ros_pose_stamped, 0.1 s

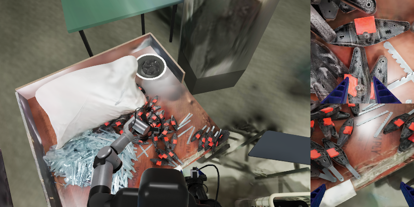R 238 -217 136, 80 12 -59, 14 -99 -2, 103. L 469 79 61, 6 -16 -98, -99 -11 -5, 36. Camera 48 4 1377, 47 1 -88, 4 -100 1
right_pose: {position: {x: 0.2380, y: -0.2173, z: 0.1365}, orientation: {x: -0.890, y: -0.057, z: -0.450, w: 0.038}}
right_gripper: {position: 0.1034}
left_pose: {position: {x: 0.4686, y: 0.0788, z: 0.0608}, orientation: {x: 0.739, y: -0.667, z: 0.079, w: 0.040}}
left_gripper: {position: 0.0357}

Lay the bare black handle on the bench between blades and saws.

left_pose: {position: {x: 0.4707, y: 0.0774, z: 0.0577}, orientation: {x: 0.738, y: -0.669, z: 0.081, w: 0.040}}
left_gripper: {position: 0.0370}
